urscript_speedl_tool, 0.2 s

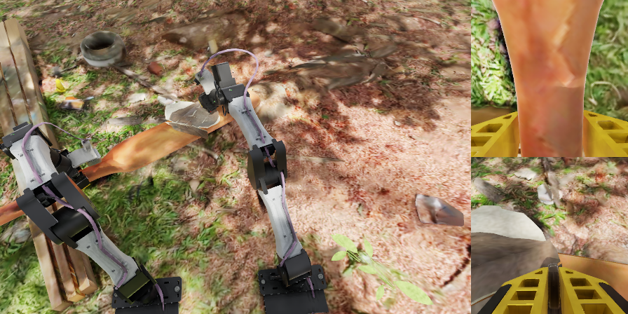R -122 718 757, -54 62 57, 71 -2 70, 8. L -495 753 446, 11 97 20, 61 9 -79, 47. Camera 918, -1 82 57, 100 1 0

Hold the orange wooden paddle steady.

speedl(in_tool([-0.020, 0.018, 0.013, 0.00, 0.00, 0.00]), a=5) # right
rq_move(255) # right
speedl(in_tool([0.000, 0.000, 0.000, 0.00, 0.00, 0.00]), a=5) # left
rq_move(149) # left
